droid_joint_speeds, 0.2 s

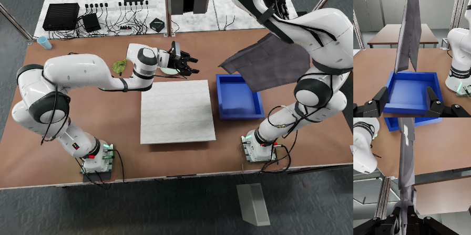R joints 25 -8 15 -74 -40 36 -63, 305 -453 667, -15 -67 -72, 97 -23 0, 12. L joints -49 0 -12 -119 -97 153 111, 314 -118 415, -1 -93 -37, -100 1 0, 64. Camera -286 29 1193, 38 -2 -93, -7 -100 0

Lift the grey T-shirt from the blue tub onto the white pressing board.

[0.00, 0.00, 0.00, 0.00, 0.00, 0.00, 0.00, 1.00, 0.00, 0.00, 0.00, 0.00, 0.00, 0.00, 0.00, 0.28]
